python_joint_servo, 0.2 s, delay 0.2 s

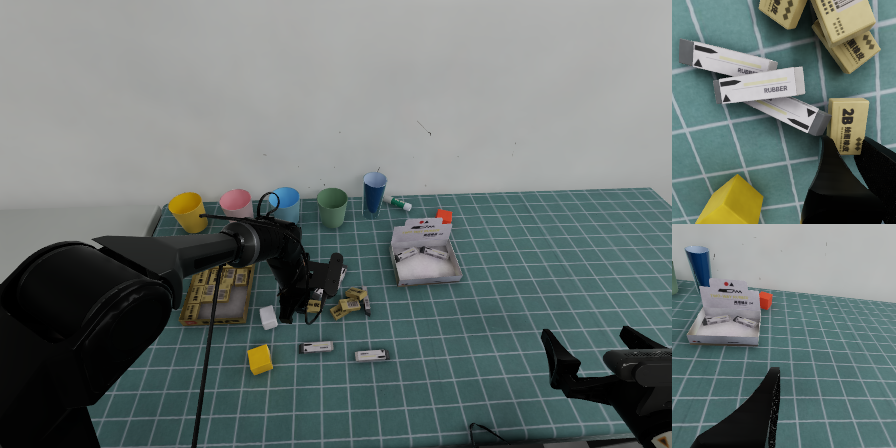R joints -5 1 0 -1 23 -7, 177 -318 177, 93 -10 -35, -5 -99 15, 100. L joints -28 113 -70 -7 45 78, 322 104 23, -2 -11 -99, -98 20 0, 22. Camera 25 49 603, 66 -3 -75, -3 -100 1
right.servo_j([-0.083, 0.010, 0.008, -0.018, 0.395, -0.121])
right.gripper.move(0.100)
left.servo_j([-0.490, 1.977, -1.221, -0.121, 0.794, 1.356])
left.gripper.move(0.022)

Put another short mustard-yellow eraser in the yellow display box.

left.servo_j([-0.460, 1.864, -1.182, -0.105, 0.848, 1.108])
left.gripper.move(0.015)
